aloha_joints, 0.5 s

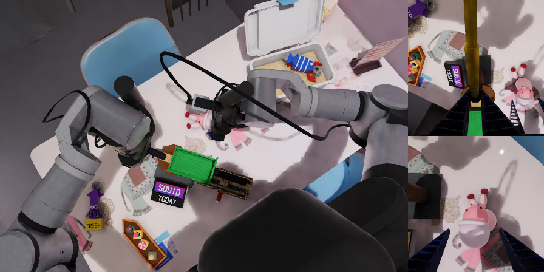R joints -36 -55 37 -115 -54 71 -82, 387 -162 108, 32 30 -90, 70 -71 1, 84. L joints -85 37 -60 -85 83 95 -14, 390 45 214, 0 0 -100, 62 -79 0, 18. Camera 174 7 1014, 20 -13 -97, -55 -83 0
[-1.475, 0.654, -1.045, -1.483, 1.456, 1.665, -0.250, 0.17, -0.621, -0.963, 0.650, -1.999, -0.949, 1.245, -1.424, 0.82]

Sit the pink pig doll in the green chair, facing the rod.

[-1.475, 0.654, -1.045, -1.483, 1.456, 1.665, -0.250, 0.05, -0.628, -0.902, 0.689, -1.920, -0.901, 1.210, -1.440, 0.32]
